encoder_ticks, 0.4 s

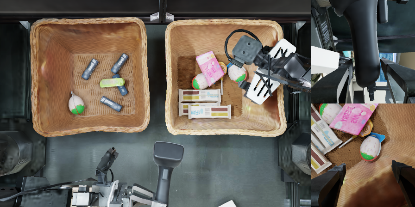R joints -44 -12 29 -1 57 -11, 231 -226 160, 21 18 -96, 85 -52 9, 61. L joints -17 -3 48 -25 -47 -72, -83 7 240, -1 -100 -2, -1 -2 100, 37. Camera 115 20 801, 5 0 -100, 1 -100 0
1550,1907,2381,2031,2692,1927,61,1854,2013,2593,1767,1519,1229,37

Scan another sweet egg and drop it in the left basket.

1533,1924,2400,2024,2676,1918,62,1854,2013,2593,1767,1519,1229,0
